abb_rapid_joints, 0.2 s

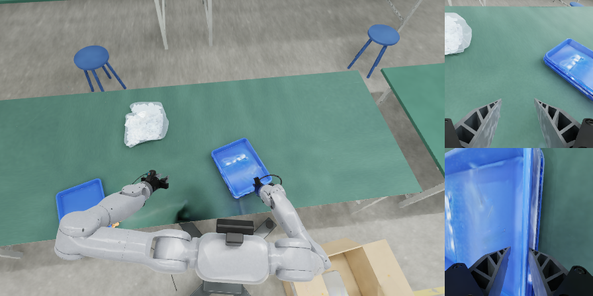R joints -88 -57 63 -105 120 -1 -61, 408 -135 63, 43 24 -87, -76 -43 -49, 19. L joints 94 21 -47 -117 -101 -10 -5, 379 341 215, 70 -29 -65, -24 -95 17, 39. Camera -87 45 1406, 48 1 -88, 6 -100 2
T_ROB_R: MoveAbsJ [-88.0,-57.1,63.1,-104.8,119.9,-1.3,-60.6], vmax, fine, tool0;
T_ROB_R: g_MoveTo 18.5;
T_ROB_L: MoveAbsJ [94.1,21.3,-46.5,-117.1,-101.0,-9.7,-5.1], vmax, fine, tool0;
T_ROB_L: g_MoveTo 38.5;

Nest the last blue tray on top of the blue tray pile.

T_ROB_R: MoveAbsJ [-87.9,-57.2,63.1,-104.8,119.9,-1.4,-61.0], vmax, fine, tool0;
T_ROB_R: g_MoveTo 21.9;
T_ROB_L: g_MoveTo 39.3;
